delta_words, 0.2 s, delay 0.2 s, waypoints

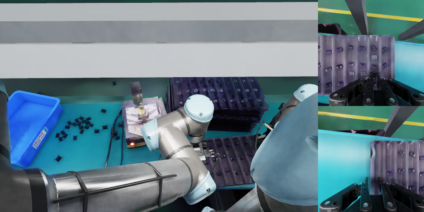R 407 719 333, 0 100 0, -99 0 -11, 29. L 107 726 302, 0 100 0, -99 0 -11, 12. Camera 758, 0 81 59, 100 0 0

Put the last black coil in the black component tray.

R right 0 tipaway 1 close 1 L left 12 up 15 near 15 tipaway 0 open 17
